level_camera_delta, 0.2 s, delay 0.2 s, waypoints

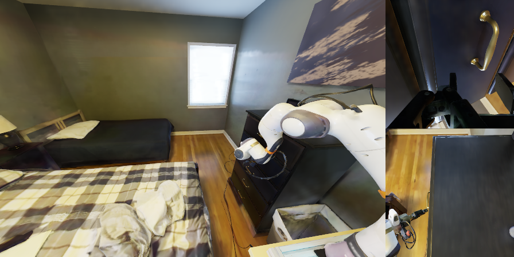R 561 635 782, 70 41 58, -48 88 -5, 47. Camera 353, 1 46 89, 100 -2 0

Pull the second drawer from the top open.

R487549508500499502502
